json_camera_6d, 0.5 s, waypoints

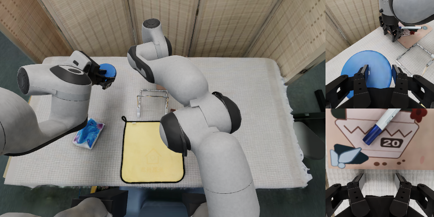R -49 -216 995, -1 37 93, -2 93 -37, 57. L -236 -139 744, 37 -21 90, 76 63 -17, 43. Camera 863, 0 -36 -93
{"right": {"position": [-0.049, -0.216, 0.995], "rotation": [1.000, 0.024, 0.006, -0.020, 0.929, -0.369], "gripper": 0.057}, "left": {"position": [-0.236, -0.139, 0.744], "rotation": [0.533, -0.750, -0.393, 0.760, 0.628, -0.167], "gripper": 0.043}}

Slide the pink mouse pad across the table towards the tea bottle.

{"right": {"position": [-0.001, -0.220, 0.999], "rotation": [0.997, 0.076, -0.033, -0.083, 0.928, -0.363], "gripper": 0.057}, "left": {"position": [-0.236, -0.139, 0.744], "rotation": [0.532, -0.750, -0.394, 0.760, 0.627, -0.168], "gripper": 0.003}}
